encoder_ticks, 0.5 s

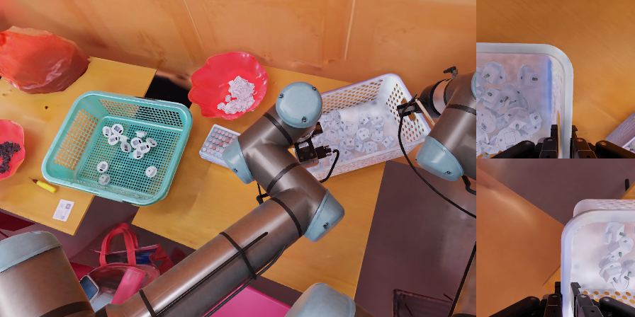R joints 70 -53 70 -125 -70 -47, 831 -283 89, 39 23 -89, -50 86 0, 13. L joints 55 -63 79 -112 -77 -65, 681 -22 85, 21 13 -97, -51 86 0, 14. Camera 331 -132 865, 32 27 -91, 28 -94 -18
2843,1443,2844,627,1255,1514,13,2673,1333,2949,771,1169,1310,14

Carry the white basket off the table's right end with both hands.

2844,1433,2825,659,1256,1510,0,2672,1320,2930,803,1169,1310,0
